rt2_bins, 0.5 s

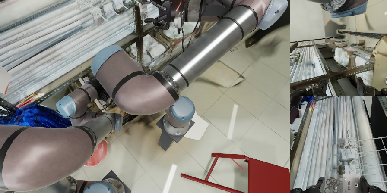R 336 -342 743, 88 43 -22, 26 -3 97, 67. L 352 -163 496, 16 -94 -31, 11 33 -94, 59. Camera -88 97 1160, 33 -34 -88, -72 -69 0

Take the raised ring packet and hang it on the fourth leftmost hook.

0 132 128 128 128 128 128 176 128 128 128 128 128 128 80
